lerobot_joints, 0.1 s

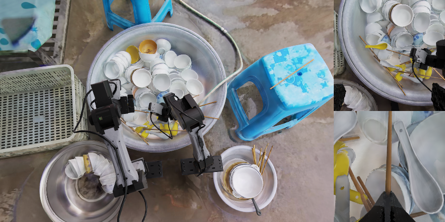R joints 21 130 47 21 -32 -45, 322 64 158, 18 63 -76, 96 -28 0, 6. L joints 12 76 98 -85 6 10, 270 197 575, 47 0 -88, 1 -100 0, 94. Camera -21 24 1418, 27 -2 -96, -9 -100 0
{"right_j1.pos": 21.0, "right_j2.pos": 129.9, "right_j3.pos": 46.6, "right_j4.pos": 21.0, "right_j5.pos": -32.4, "right_j6.pos": -44.8, "right_grip.pos": 6, "left_j1.pos": 12.4, "left_j2.pos": 76.2, "left_j3.pos": 98.5, "left_j4.pos": -84.5, "left_j5.pos": 5.7, "left_j6.pos": 10.2, "left_grip.pos": 100}

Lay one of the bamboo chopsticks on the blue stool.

{"right_j1.pos": 21.5, "right_j2.pos": 130.0, "right_j3.pos": 46.1, "right_j4.pos": 20.8, "right_j5.pos": -32.3, "right_j6.pos": -45.1, "right_grip.pos": 0, "left_j1.pos": 12.4, "left_j2.pos": 76.2, "left_j3.pos": 98.5, "left_j4.pos": -84.5, "left_j5.pos": 5.7, "left_j6.pos": 10.2, "left_grip.pos": 100}
